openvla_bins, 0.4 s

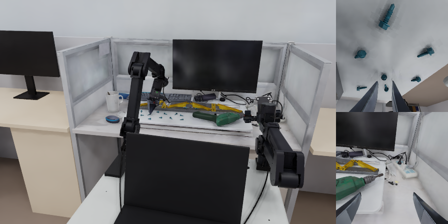R 456 5 1232, 20 -27 94, 98 -2 -22, 88. L -104 -7 1466, -27 91 30, 26 37 -89, 23. Camera 593, 1 -92 -39

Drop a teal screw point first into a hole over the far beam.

128 128 128 128 128 128 255 127 135 132 128 128 129 63
